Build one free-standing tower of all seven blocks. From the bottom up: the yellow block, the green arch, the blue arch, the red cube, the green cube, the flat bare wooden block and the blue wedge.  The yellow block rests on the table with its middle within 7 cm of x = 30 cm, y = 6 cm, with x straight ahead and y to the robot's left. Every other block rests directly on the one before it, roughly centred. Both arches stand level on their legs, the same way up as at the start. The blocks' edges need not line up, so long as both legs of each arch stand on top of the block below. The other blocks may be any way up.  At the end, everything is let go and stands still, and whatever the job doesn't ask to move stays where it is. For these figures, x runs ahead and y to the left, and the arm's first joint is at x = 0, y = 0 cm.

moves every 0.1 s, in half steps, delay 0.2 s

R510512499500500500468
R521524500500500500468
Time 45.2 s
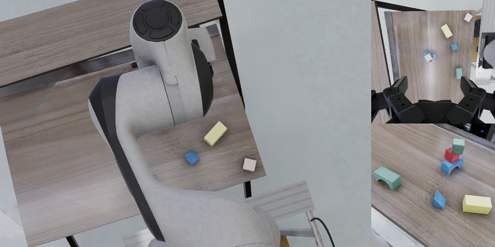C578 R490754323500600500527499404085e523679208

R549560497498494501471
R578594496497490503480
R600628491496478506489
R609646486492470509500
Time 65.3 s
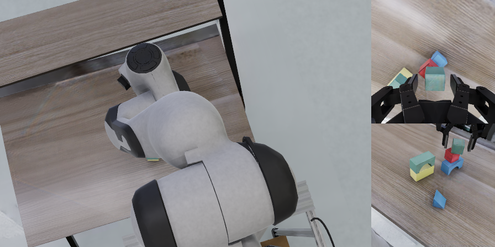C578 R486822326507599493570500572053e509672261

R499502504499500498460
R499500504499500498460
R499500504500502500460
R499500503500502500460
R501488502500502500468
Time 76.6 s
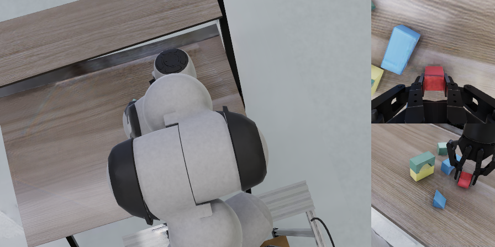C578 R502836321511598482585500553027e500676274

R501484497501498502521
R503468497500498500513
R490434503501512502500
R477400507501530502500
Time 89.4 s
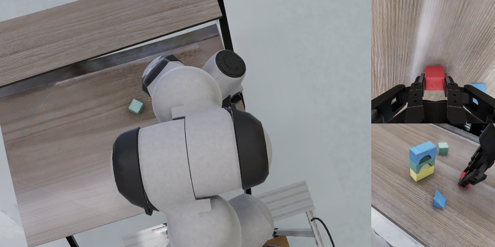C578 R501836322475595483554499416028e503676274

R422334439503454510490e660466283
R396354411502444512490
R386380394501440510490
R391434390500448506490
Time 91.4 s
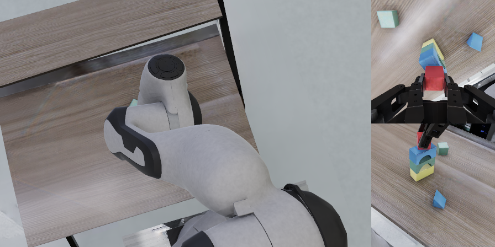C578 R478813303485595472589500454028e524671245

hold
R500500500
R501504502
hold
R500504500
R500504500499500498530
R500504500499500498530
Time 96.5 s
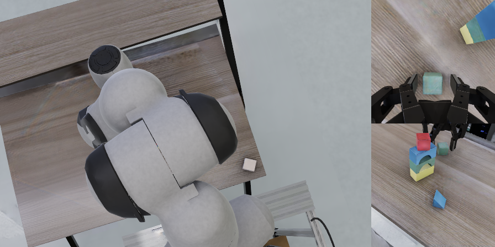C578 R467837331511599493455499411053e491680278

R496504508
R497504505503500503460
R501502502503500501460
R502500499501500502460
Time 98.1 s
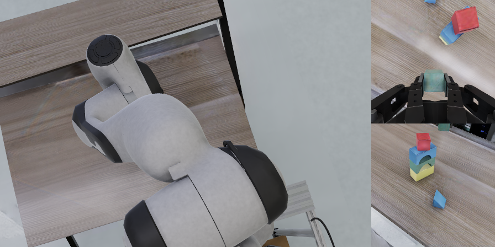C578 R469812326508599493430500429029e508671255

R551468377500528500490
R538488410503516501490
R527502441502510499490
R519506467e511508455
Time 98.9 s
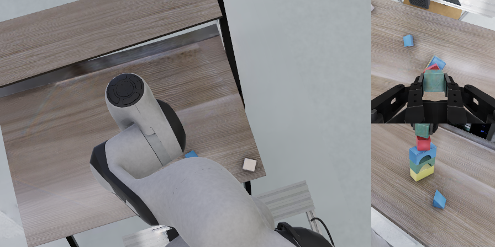C578 R478806304506599490416500446029e525672231

R504498494
R504498494
R504498494
R503498495
R503496497
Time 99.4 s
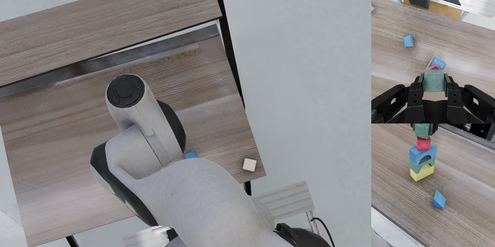C578 R478806304506599491415500447029e524672230

R501496497
R502496499
hold
hold
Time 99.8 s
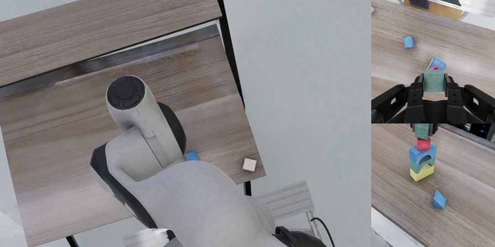C578 R478806304506599491415500447029e524672229

hold
hold
hold
hold
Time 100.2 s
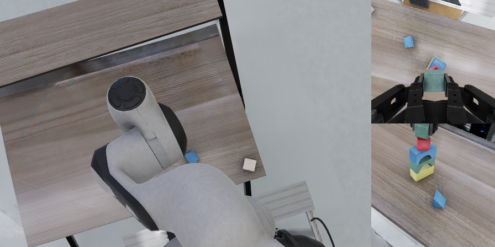C578 R478806304506599492415500447029e525672228

R498504501
R499506503
R499506503
R499506503
R499506503498498501529
R499508503498498501529
R499492503498498501529
R499478503498498501521
R503450503498498501513
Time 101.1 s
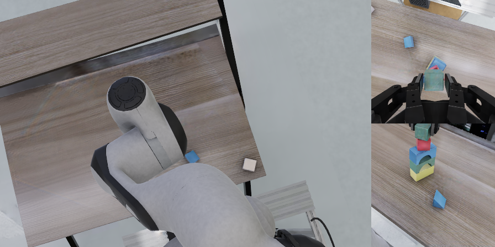C578 R478806303506599491415500447040e525672228

R511422501498498501505
R544424501494482502500
R579434498493468504500
R608462495488446510500
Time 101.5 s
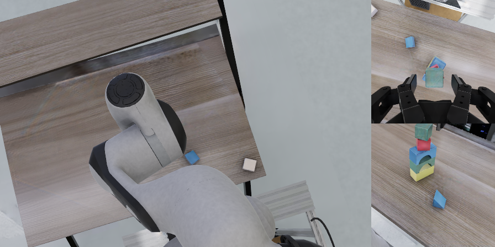C578 R479802304506599490416500446057e526673226

R622484493483428514500
R618504488483414518500
R608514484483404520500
R598518485486398523500
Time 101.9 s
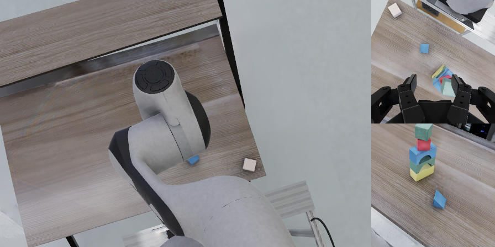C578 R492797305504599486434492425057e533677218

R592520485487396525500
R588522487490394526500
R586524485492394528500
R586526485495392529500
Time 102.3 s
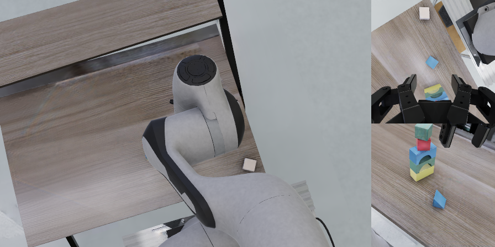C578 R506800304501598480481481404057e538678217

R586528485495392529500
R586532485495392531500
R586536487497394530500
R589542490497396530500
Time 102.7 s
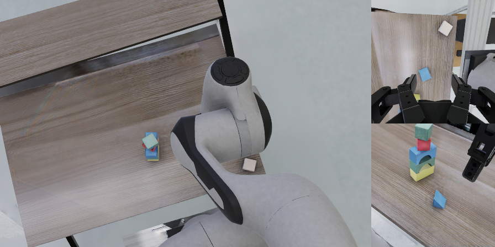C578 R518805302497597477537480409057e543680217

R590550492496398528500
R590564492496404527500
R590576492497408524500
R578586488497428516500
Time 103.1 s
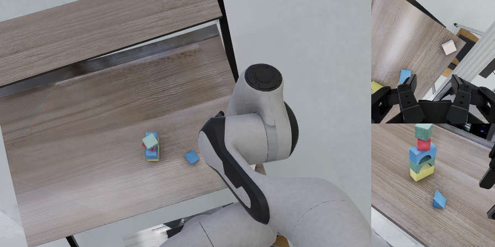C578 R530811299492596475580491440057e547682219

R569590484496446508500
R550576486496466499500
R538560488496478493500
R532536494495486491500e492488568
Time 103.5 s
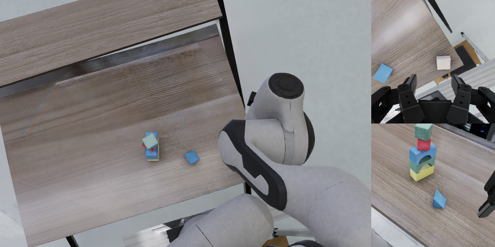C578 R537823297488595473595504470057e550680229

R527518500497490490500e496494541
R524508503498494492500
R519504507500496494500
R518504505
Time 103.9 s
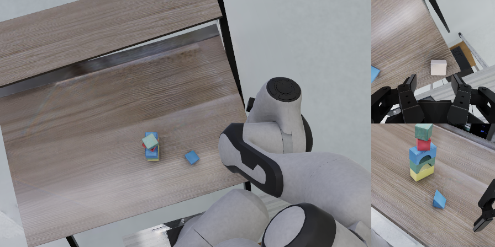C578 R540829295490595470597502476057e549678238

R516504503
R511502503
R507502502
R504500501
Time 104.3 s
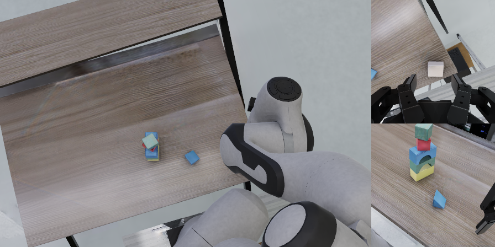C578 R541829296492595470597501477057e549678239

R502500499
hold
hold
hold
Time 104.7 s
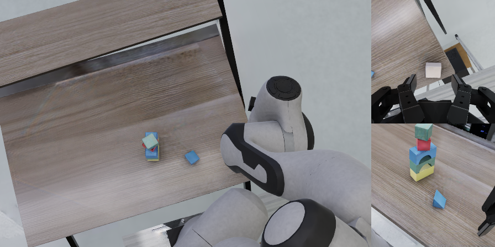C578 R542829296493595470598500478057e549678239

hold
R496516495
R494530489500504500500
R493542483
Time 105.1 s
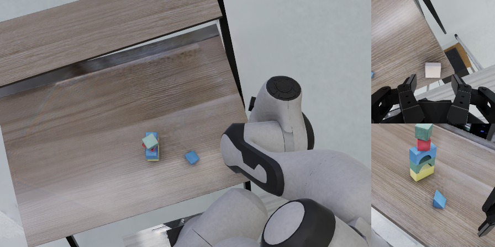C578 R542829296493595470597500478057e549678240

R493546479
R495536483e518510536
R494526487e521512519
R494514494
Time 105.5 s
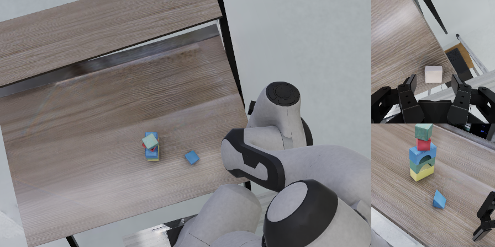C578 R542835294493595470597500476057e550679246

R493508498
R492504501
R492502501
R490502503
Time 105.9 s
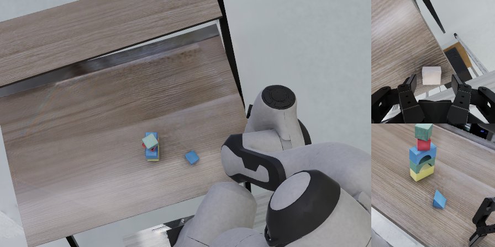C578 R542837293495595470597498477057e551680248

R490502503
R490502501501502504460
R492502501501500504460
R492500501499500504460
R494500500499500504460
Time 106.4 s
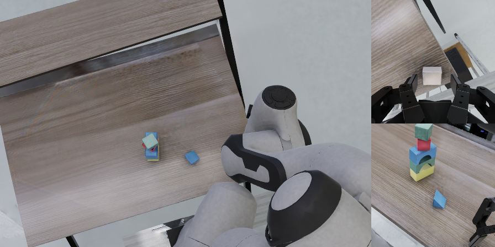C578 R542837293494595470597498476049e552680248

R497486499499500503464
R499472498499500503471
R493430498498502501472
R489396493496500501472
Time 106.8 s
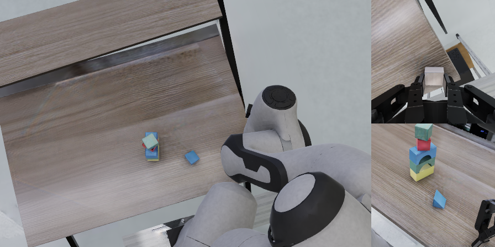C578 R541837294493595471597500476028e552680246

R463366491497504503490e492528297
R437344495497508505490e508556275
R401342504502516506490e523570297
R371352512504520507490
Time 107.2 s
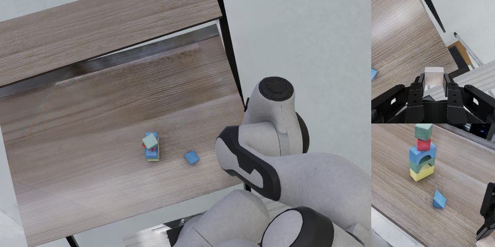C578 R539825295495595469597497475028e549679234

R347382509504522505490
R337408504499522504490
R330434500496520501490
R328450500491518499490
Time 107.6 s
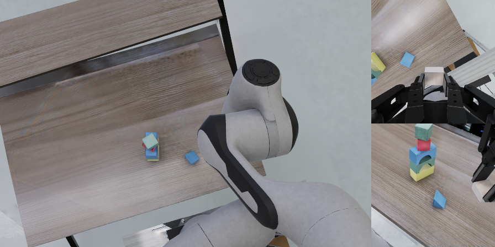C578 R522805300489596474594501465029e553687215

R330466502491514497490
R335478509492512496490
R363492512492508496490
R389506513492506494490
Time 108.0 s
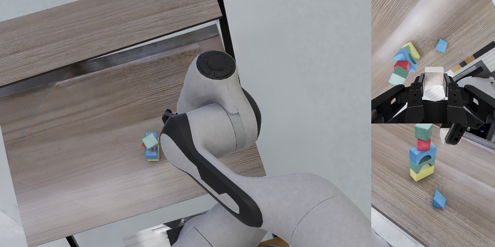C578 R496796301484596475590504456029e557687220

R432522509493504492490
R462532506493502490490
R485532500493500492490
R496528499494500494490
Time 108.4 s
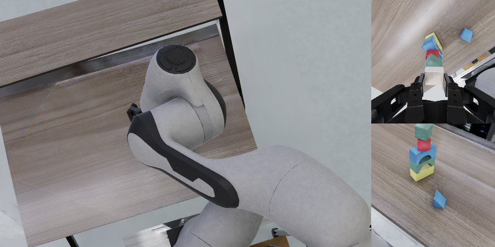C578 R479795303482595475588504453029e555683232

R497520497494500496490
R497514497494500496490
R496512495
R496512495
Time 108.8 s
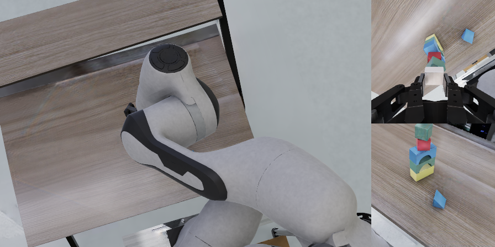C578 R478797304484595475588502453029e552680236

R496512495
R496510495
R499508498
hold
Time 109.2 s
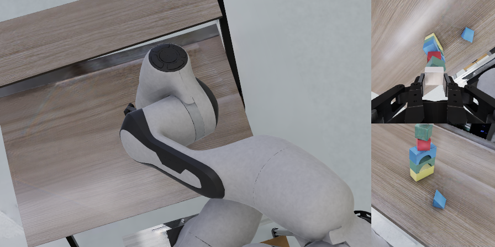C578 R478798304484595473588501452029e551679237

hold
hold
hold
hold
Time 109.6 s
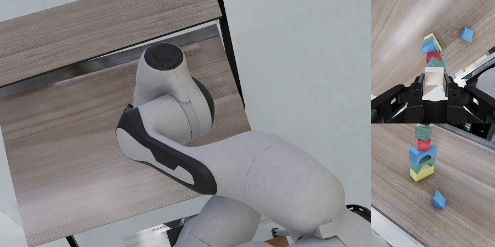C578 R478799303486595472588499452029e548678238

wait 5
R501500497
R501502496
R501504496
R501504496
R498504494501500502530
R498504494501500502530
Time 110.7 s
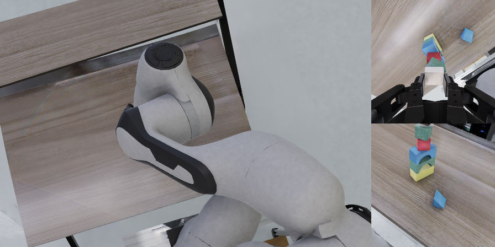C578 R478799304486595472588499453029e548678238

R500492494501500502530
R500476494501500502522
R516456499501502502514
R534438500499502503506
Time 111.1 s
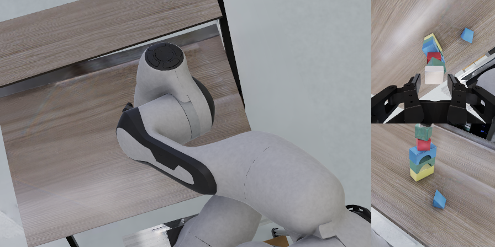C578 R478799304486595473588500453049e548678238

R575452505495512504496
R611472513494518506495
R635512514492528507500
R642544509487534511500
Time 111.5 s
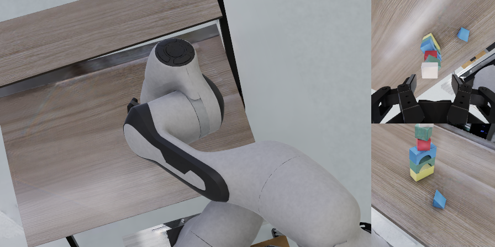C578 R482793305483595473587501450056e552681231

R625580498483538512500
R606604489481540512500
R574630483482536508500
R553648477480532504500
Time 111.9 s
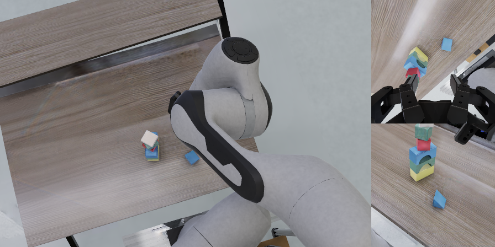C578 R501798307469591472575505434053e553683225

R524642471482522497500
R505630471483514493500
R503600478488504487500
R505574484491498486500
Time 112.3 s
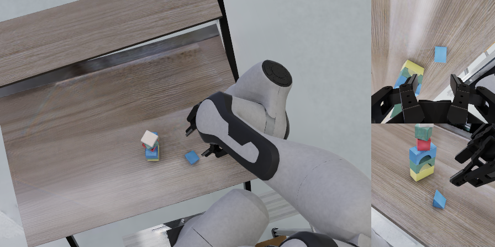C578 R506816303456585473561507421053e552681235

R515544493496496487500
R516526499499498490500
R517514501500500494500
R515510501
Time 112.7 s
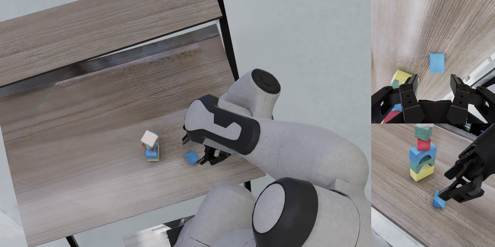C578 R504826300458586470561502421053e548678250

R511508501
R511508501
R508506499
R506506500
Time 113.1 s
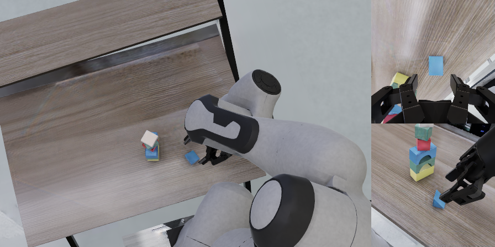C578 R505827301458586470560502420053e547678252

R504502501
hold
hold
R501498504
